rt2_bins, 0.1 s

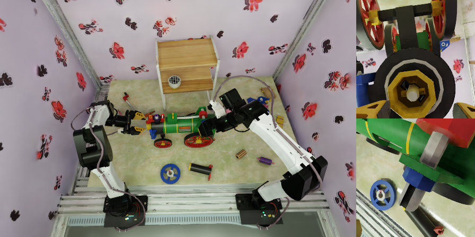R 264 -83 231, 16 52 -84, 47 -79 -40, 93. L 340 226 161, 10 -90 -43, 99 3 17, 52. Camera -129 44 961, 53 1 -85, -1 -100 -2

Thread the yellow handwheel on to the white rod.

0 128 128 128 128 128 128 0 128 125 126 128 129 127 113
